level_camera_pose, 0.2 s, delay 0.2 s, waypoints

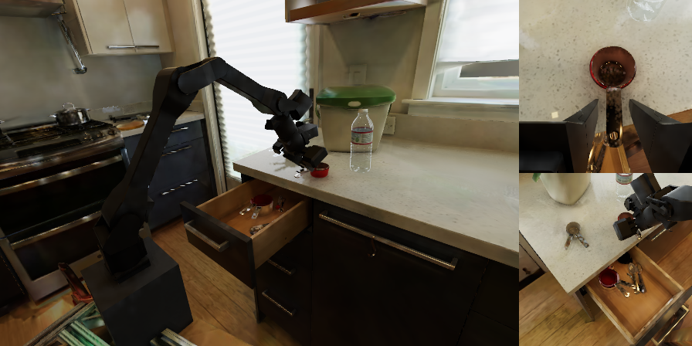R 125 306 726, 43 86 26, 53 0 -85, 36. Camera 351, -3 40 92, 100 7 0
R531576431543586526553500415036

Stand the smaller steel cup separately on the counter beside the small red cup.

R531577431543586526553499415000
